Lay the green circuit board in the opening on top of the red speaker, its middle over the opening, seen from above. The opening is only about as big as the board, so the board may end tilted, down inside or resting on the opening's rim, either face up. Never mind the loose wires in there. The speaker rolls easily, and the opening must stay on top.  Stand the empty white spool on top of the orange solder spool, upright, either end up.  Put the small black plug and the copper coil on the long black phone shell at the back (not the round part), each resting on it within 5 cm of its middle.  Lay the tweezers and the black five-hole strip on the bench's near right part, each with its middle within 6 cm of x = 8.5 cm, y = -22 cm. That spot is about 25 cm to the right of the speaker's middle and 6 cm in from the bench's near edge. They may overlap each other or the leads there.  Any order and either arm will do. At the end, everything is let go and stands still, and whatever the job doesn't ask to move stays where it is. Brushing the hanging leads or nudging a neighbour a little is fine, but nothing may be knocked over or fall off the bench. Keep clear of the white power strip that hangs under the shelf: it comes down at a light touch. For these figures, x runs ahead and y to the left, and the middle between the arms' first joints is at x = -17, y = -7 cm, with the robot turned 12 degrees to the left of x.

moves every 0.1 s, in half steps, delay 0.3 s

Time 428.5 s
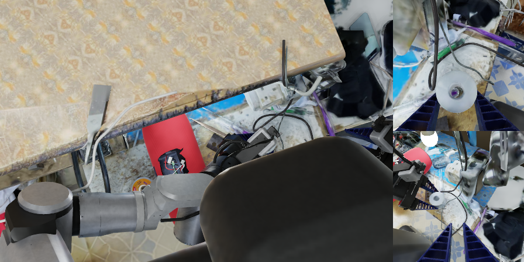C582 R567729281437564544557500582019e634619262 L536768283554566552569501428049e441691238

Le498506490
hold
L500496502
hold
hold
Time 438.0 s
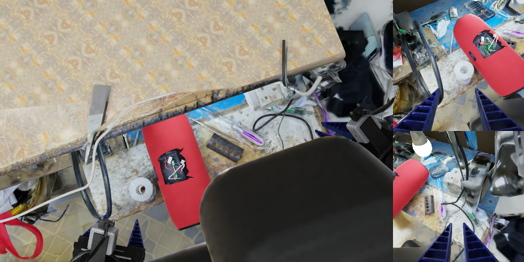C582 R556735286436560548565509575019e635634266 L463742243514565574598501480057e403652181

R407532479483498507500e462580537
R410528469483496505500e456574538
R412522462483492505500e451566537
R419518455484490503500e451556533
R430514457486488500500e452546528
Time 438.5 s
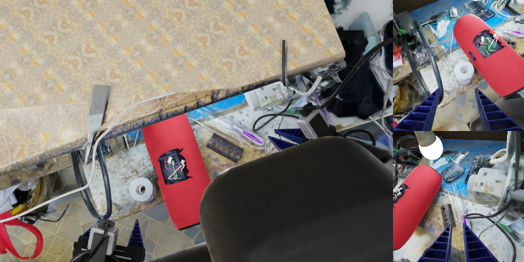C582 R534744283433562541567525570019e629655275 L463742243514565574598501480057e403652181

R444510459488488500500e459534523
R459504470494492501500e468524517
R477502482496496501500e479516510
R493502493e492504503
hold
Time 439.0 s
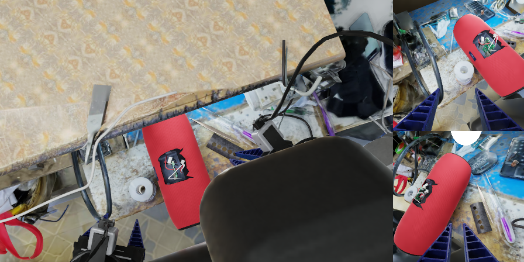C582 R516748272429566526560536572019e618668282 L463742243514565574598501480057e403652181

hold
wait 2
R497516509505498495500e489508506
R493550532520496485500e460530513
R486584559534494474500e426552521
R478596575545490466500e400560521
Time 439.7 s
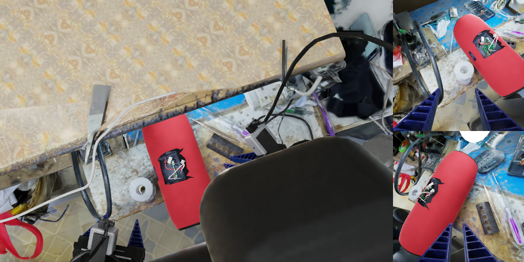C582 R514749270429566525559536572019e614671283 L463742243514565574598501480057e403652181

R473584582549490463500e389554517
R471558570543490468500e398542511
R480530548531494481500e432524505
R493510521513498492500e472508501
R501504506
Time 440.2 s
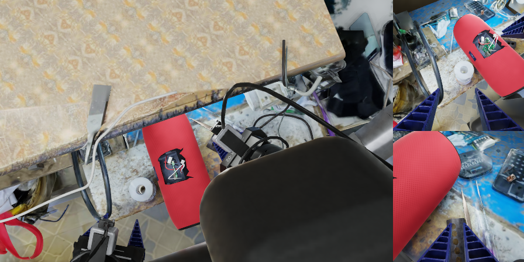C582 R509768286445571544557494582019e595682287 L463742243514565574598501480057e403652181

hold
hold
hold
hold
R498502502
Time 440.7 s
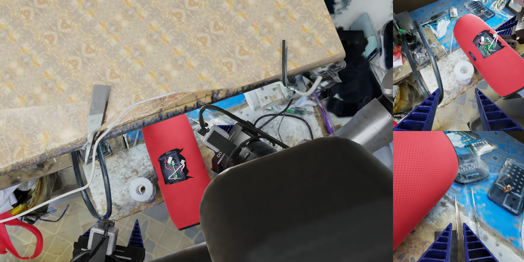C582 R507771290448570549554483582019e587685287 L463742243514565574598501480057e403652181

R498504502
R496506503e515514483
R494506503e519516479
R501508504
R499508506
R498506502
R496504501e508510487
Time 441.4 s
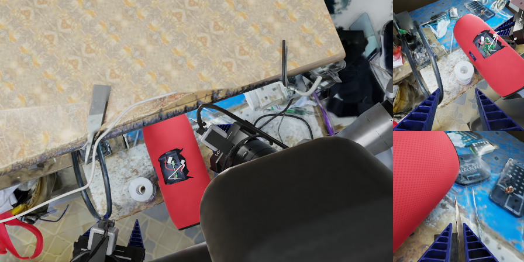C582 R506772291448570549554483582019e589687285 L463742243514565574598501480057e403652181

R496506501e510512484
R498508502
R498506502
R496504501
R496506501
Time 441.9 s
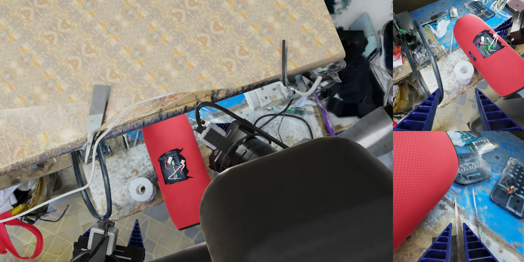C582 R506773292448570549555482582019e590688283 L463742243514565574598501480057e403652181

R494506503
R496504501
R498504500e506508489
R498506500e506508489
R502508500
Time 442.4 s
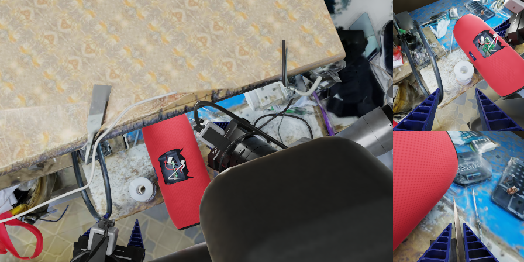C582 R505775293448570549554482582019e590689283 L463742243514565574598501480057e403652181

R500508498
R499508496
R500506498
R502510498
R500500500
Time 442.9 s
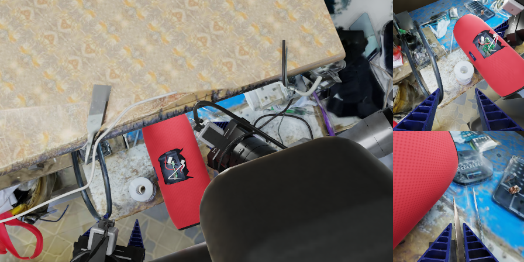C582 R505776293448570550555482582019e590690281 L463742243514565574598501480057e403652181

R500500500500500500500
hold
hold
R502500498500500500482
R502500498500500500482
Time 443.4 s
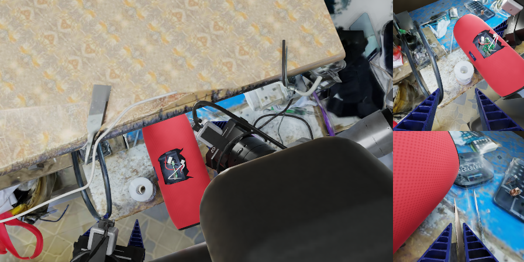C582 R504776293448569550554482582019e590690281 L463742243514565574598501480057e403652181

R500500498500500500492
R500500498500500500492
R500500500500500500492
hold
R507484491
R513468484
R532456470492496503493
R545452464487494504493
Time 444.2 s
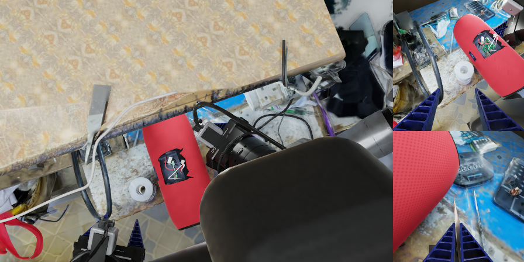C582 R504776293448569550554482582009e591690281 L463742243514565574598501480057e403652181

R563446465486496502492
R567442464488498502493
R553460477492498501493
R530478485
R523486492496500501493e532484486
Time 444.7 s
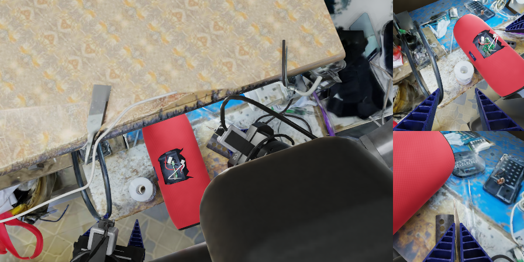C582 R516764286445572543553489584009e603682283 L463742243514565574598501480057e403652181

R525486492e532484484
R526486496
R523484494498500500493
R525486492
R519488493496500501493
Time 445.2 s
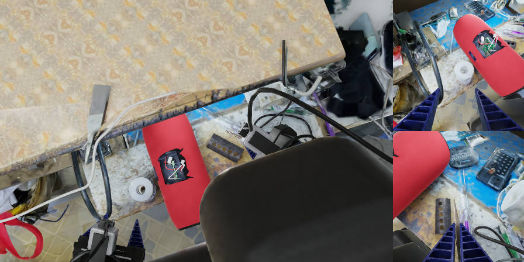C582 R525758284445573541552492585009e614673282 L463742243514565574598501480057e403652181

R521492494
R526490498
R528490495
R528490495e527478481
R528490495498500498493e527476481
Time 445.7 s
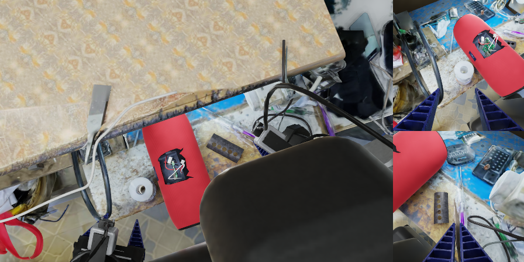C582 R531755283445573539552494585009e619668280 L463742243514565574598501480057e403652181

R528490497
R524490496
R526492498498502502493
R526494496
R530496497
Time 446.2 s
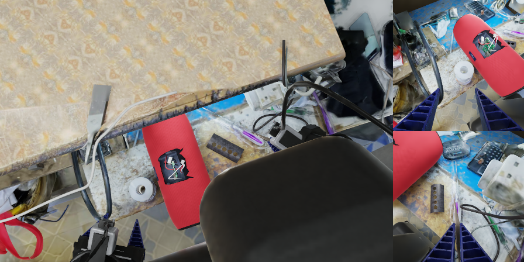C582 R537753282445574539552494585009e625662277 L463742243514565574598501480057e403652181

R528496495
R530496497
R528494497
R528498497
R528502497500502502493
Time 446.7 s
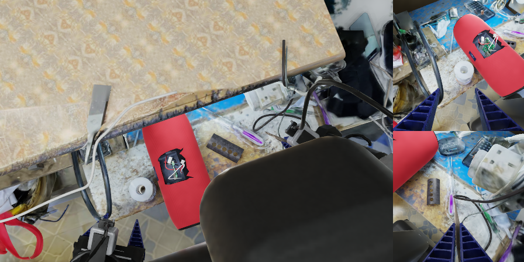C582 R544752282445574539553495585009e629656274 L463742243514565574598501480057e403652181

R532506499
R533508501
R531506503
R531506503502502500493
R529506501
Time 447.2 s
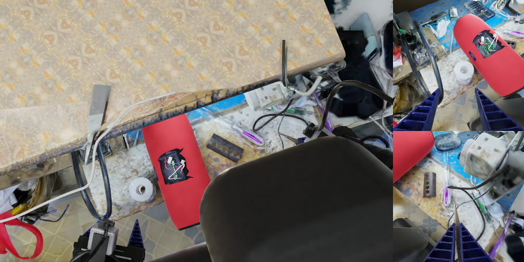C582 R552752281444573539554496584009e632650271 L463742243514565574598501480057e403652181

R521514503
R516520510500502502493
R512524510
R514526510502502500493
R514524510
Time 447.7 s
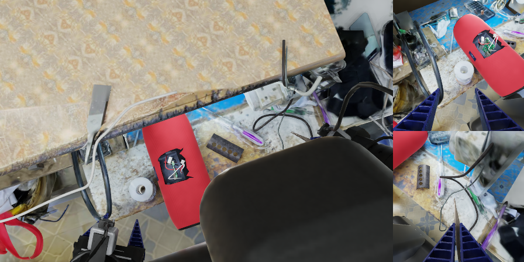C582 R558754282444573540555496584009e634648269 L463742243514565574598501480057e403652181

R514524510502502502493
R514524510
R502524510
R488520512502500502493
R480518512
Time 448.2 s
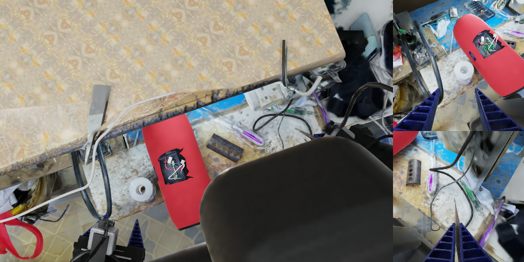C582 R561760285444571542556495583009e633652269 L463742243514565574598501480057e403652181

R482520511503500504493
R482518513
R484518513502500502493
R486516511
R491508506
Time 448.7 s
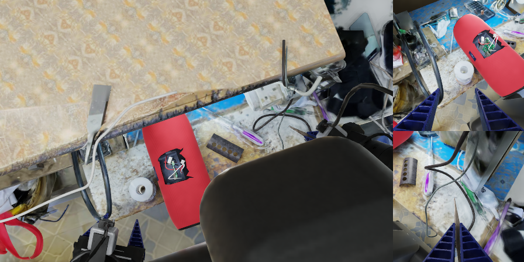C582 R558766287443570543556495583009e632658269 L463742243514565574598501481057e403652181

R491506506502498502493
R487508506
R485510505
R485508505
R487506506500500502493
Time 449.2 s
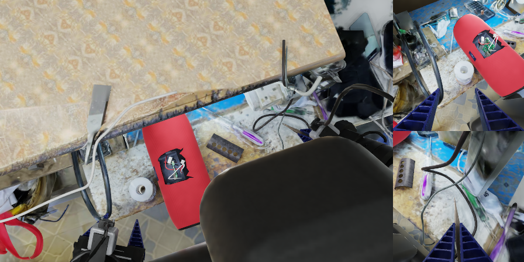C582 R555769289442569543556495583009e630662270 L463742243514565574598501481057e403652181

R489506506
R490506504
R490504504502500502493
R492504503
R492504503
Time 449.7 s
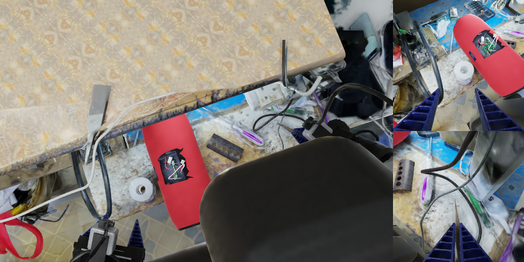C582 R552771290441568543555495583009e628665270 L463742243514565574598501481057e403652181

R494504503
R495504505
R497504505
R495506505
R495506505
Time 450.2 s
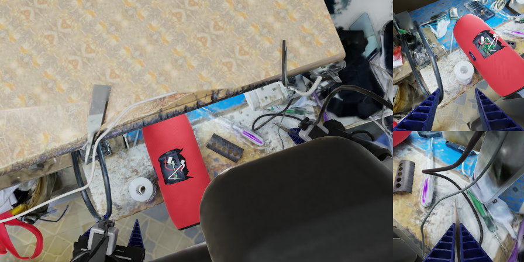C582 R551772290441568544555495583009e627667270 L463742243514565574598501481057e403652181

R495506505
R495506505
R495506505
R497504505
R496502503500500502514
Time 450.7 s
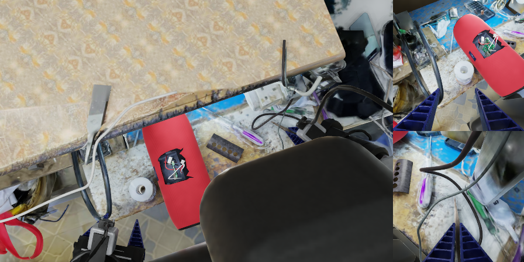C582 R550774291441567544555494583009e626668270 L463742243514565574598501481057e403652181

R498502500500500502512
R498500500500500500509
R500500500
hold
hold
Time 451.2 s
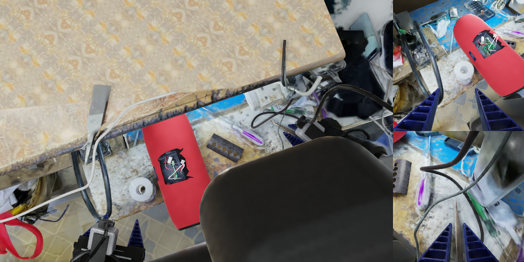C582 R550775291440567544555495583019e626669270 L463742243514565574598501481057e403652181

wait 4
R507484493
R516466485
R520448474493498495507
R514436465488496490507
R479432461486494486516
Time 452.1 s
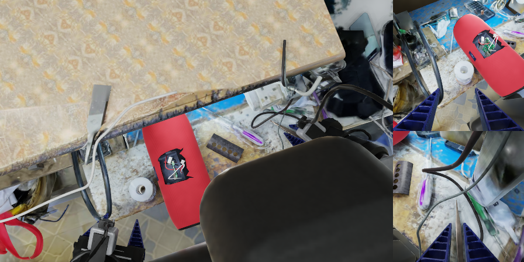C582 R550772291440567544555495583020e627667271 L463742243514565574598501481057e403652181

R450438458485494482513
R447456472490496491517
R459480483495498497511
R474496488497498494505
R470494489497498496500
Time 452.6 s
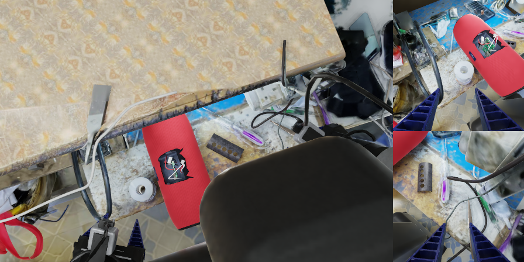C582 R548758282448578535552497585040e628656276 L463742243514565574598501481057e403652181

R472494491497500496500e487522506
R474494490e488522504
R474500492498500498509
R474506492497498496509
R473508494497500496505
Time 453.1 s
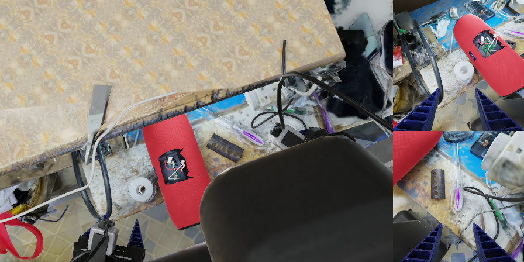C582 R541757279451581532551498586048e623661280 L463742243514565574598501481057e403652181

R473508496
R473508496499500496500
R475510494
R473508496499498496500
R476512500497500496500
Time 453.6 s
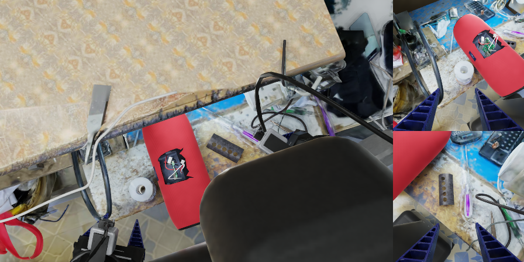C582 R534758276453583530551498586056e617668282 L463742243514565574598501481057e403652181

R473512507497500496500
R477516506
R475514506500500498500e474522504
R479516506499500496500
R477516506499502496500
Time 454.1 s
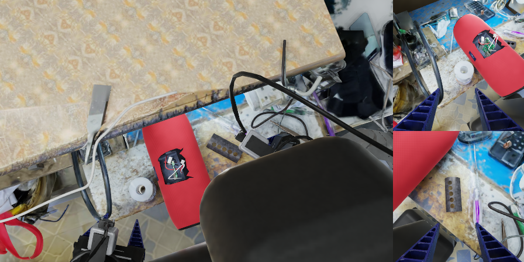C582 R527761276456585527551499586056e609674285 L463742243514565574598501481057e403652181

R481512505
R483512507500500498500
R488514510497500496500
R486512511
R486510511
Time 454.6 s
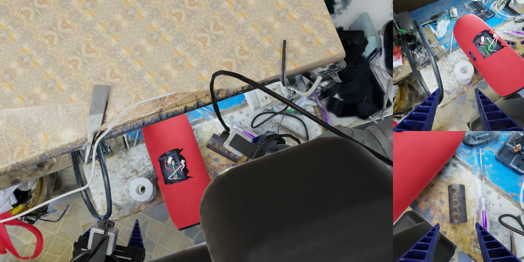C582 R522765276458587527552499586056e603678286 L463742243514565574598501481057e403652181

R487508506500500498500
R489508508
R491508508500500498500
R493508507
R491504506
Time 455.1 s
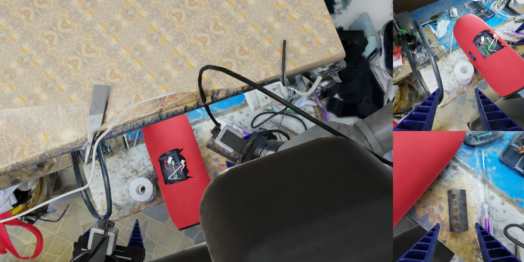C582 R519768278460588526552499586056e599679287 L463742243514565574598501481057e403652181

R492504503
R494504503500500498500
R494504503
R493504507
R495506505500500498500
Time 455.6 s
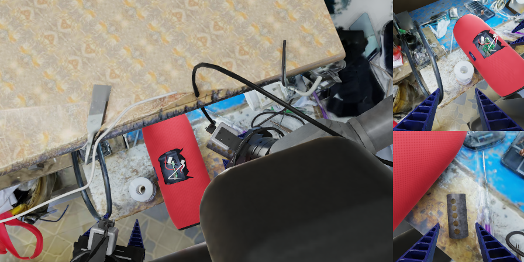C582 R517769279461588525552499585056e597680288 L463742243514565574598501481057e403652181

R493506505
R493504505
R495504505
R494506503498500498500
R492506503
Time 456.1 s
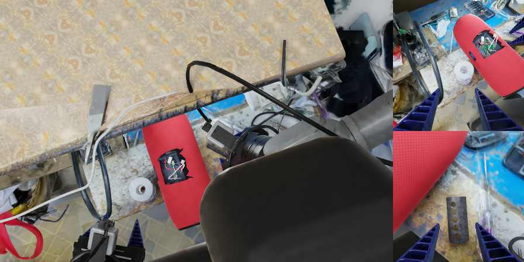C582 R516770280462589525552498585056e595681289 L463742243514565574598501481057e403652181

R491504508
R496502503
hold
hold
hold
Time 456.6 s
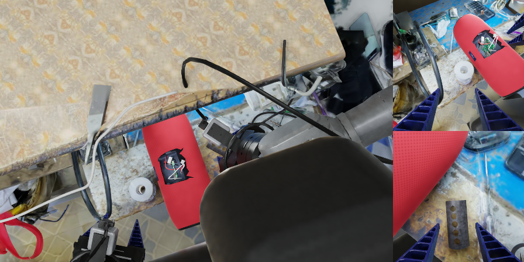C582 R514772281462589524552499585056e593681289 L463742243514565574598501481057e403652181

R498504500
R496506501
R496508501500498498500
R496508501
R496508503
R498508502500498500500
R498508500
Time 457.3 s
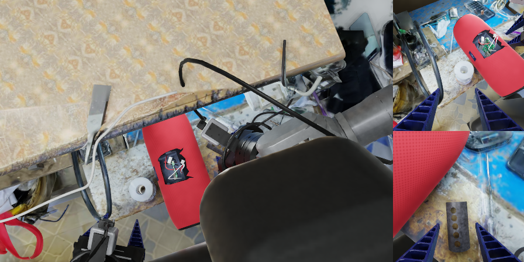C582 R514773281463590524552499586056e592681289 L463742243514565574598501481057e403652181

R498508502
R498508502
R498508502
R496510501
R498510500
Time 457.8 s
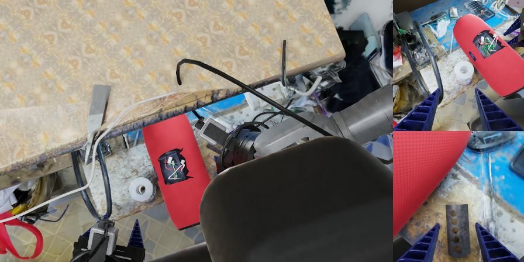C582 R513775282462590524551499586056e591682289 L463742243514565574598501481057e403652181

R500508500
R500508500
R500508500
R502508500
R502508500
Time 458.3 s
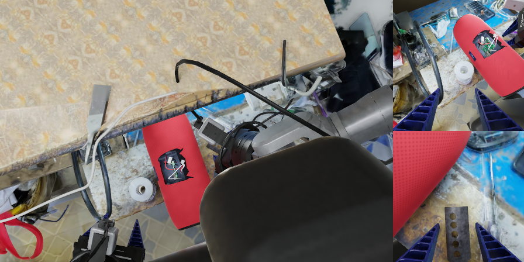C582 R512776282462590524551499586056e591683289 L463742243514565574598501481057e403652181

R500500500
R500500500
hold
hold
R502500502500500502460
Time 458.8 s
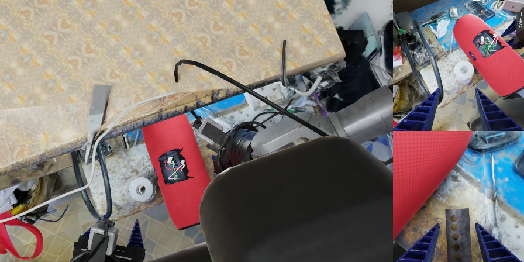C582 R512777282462589523551499586056e590683288 L463742243514565574598501481057e403652181

R502500502500500502460
R502500500500500500460
R500500498500500500466
R500500500500500500466
R500500500500500500466
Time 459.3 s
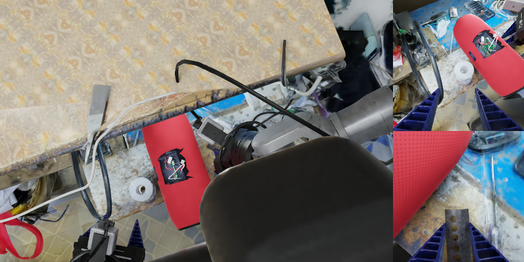C582 R512777282461589524550499586036e591683288 L463742243514565574598501481057e403652181

R509482492
R518464485
R535450478502496502490
R546442472505490503490
R565440465503486506490
R571438464503482508490
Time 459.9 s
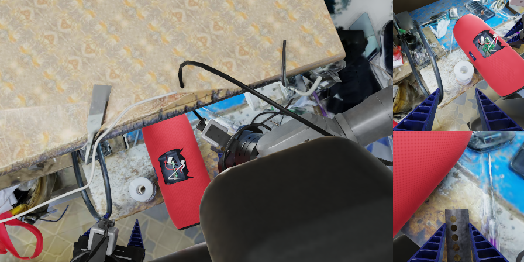C582 R514772281461589524550498587036e594680289 L463742243514565574598501481057e403652181

R557460474503488506490
R534480486501492504490
R527488493500492502490
R528488497500494502490
R526488496500494502490
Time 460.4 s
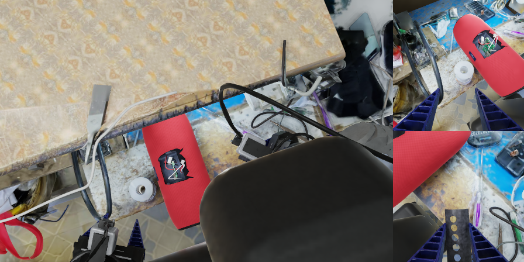C582 R528759275454586523540497592036e611670287 L463742243514565574598501481057e403652181

R528490497502492502490
R528488497502492502490
R524492496
R522494500500496502490e529476479
R525494504500492502490e531470479
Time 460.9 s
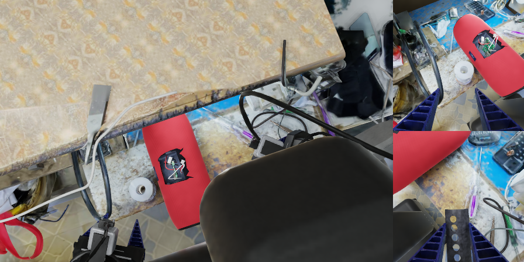C582 R535756275451585521534496594036e618662284 L463742243514565574598501481057e403652181

R530496509502494500490
R530496509502494500490
R530496507502494500490
R530498509502494500490
R530498507500492502490
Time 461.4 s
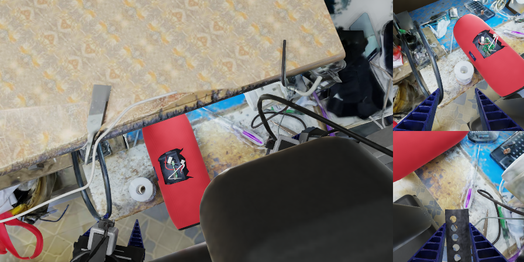C582 R541754275449584519528495596036e625654281 L463742243514565574598501481057e403652181

R527498506
R526504510502496498490
R522508510502492500490
R525510516502492500490
R527512516502492498490
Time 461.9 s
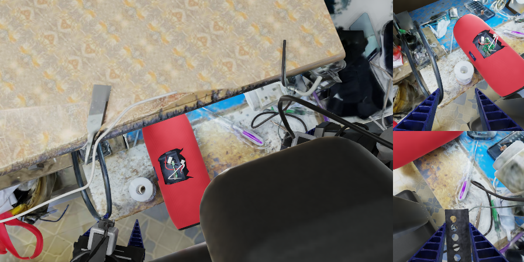C582 R548753277447583517523495597036e629646278 L463742243514565574598501481057e403652181

R527510516502492498490
R527510516500492500490
R527510516500492500490
R523508514
R514514512502494498490
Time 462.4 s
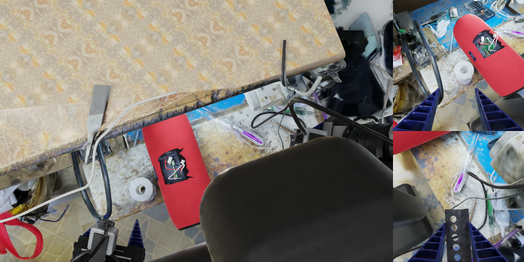C582 R554755280446583514515494599036e630643277 L463742243514565574598501481057e403652181

R508522513500492500490
R504526513500492500490
R507526517500492500490
R504524513500492500490
R508522513500494500490
